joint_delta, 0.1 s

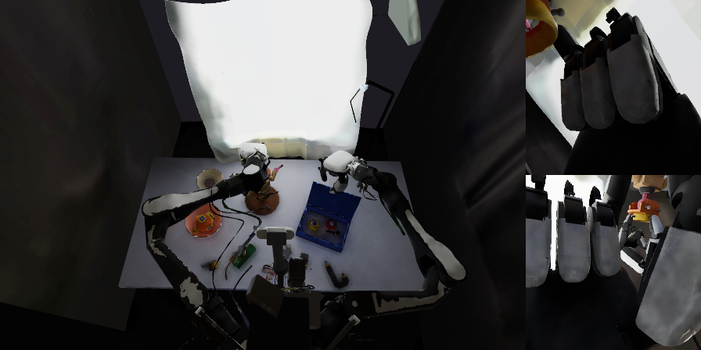R joints 6 -43 63 32 -30 -96, 445 -195 233, -27 50 -82, -88 -47 1, 35, tips 33 105 75, 35 44 80, 22 77 10, 38 76 -3, 52 74 -17. L joints -3 -77 58 62 71 -15, 494 58 237, 10 -49 -87, 98 20 0, 47, tips 32 -104 76, 32 -32 79, 21 -71 12, 36 -70 -1, 51 -70 -13. Camera -127 9 1200, 53 3 -85, 4 -100 -2

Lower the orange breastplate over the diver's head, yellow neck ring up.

R500500500500500500506t500499500i500501500 L512502497509493488453i500500500
